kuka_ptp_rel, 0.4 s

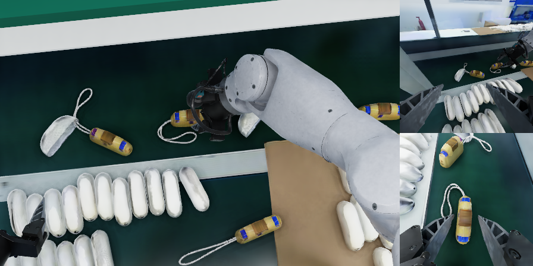R joints -20 -82 -28 -34 54 3 39, 541 4 20, 16 49 -86, 99 -8 14, 47. L joints 163 -30 -133 -133 -65 19 6, 353 307 207, 78 -20 -59, -24 -97 1, 83. Camera 163 37 1001, 32 -4 -95, -12 -99 0

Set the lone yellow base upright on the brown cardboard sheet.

R: PTP_REL {A1 -1.58, A2 -1.66, A3 -0.08, A4 3.57, A5 -0.06, A6 -1.33, A7 0.62}
R: GRIP(2.4)
